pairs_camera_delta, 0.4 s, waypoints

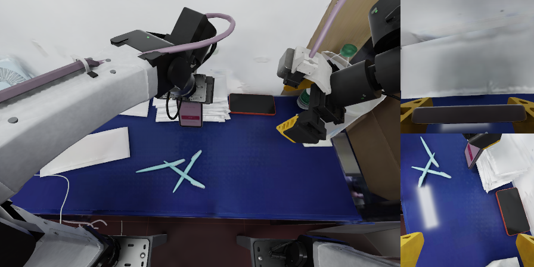R 172 -53 368, -52 17 84, 30 -88 37, 93. L -31 -112 491, 7 -8 99, 99 9 -6, 74. Camera 544, -1 -45 -89

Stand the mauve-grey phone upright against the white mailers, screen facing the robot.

R: rotation rx=+0.0 ry=+0.0 rz=+0.1 grip=+1 | L: position x=-4 y=-3 z=+10 rotation rx=+0.8 ry=-1.2 rz=+0.1 grip=-40
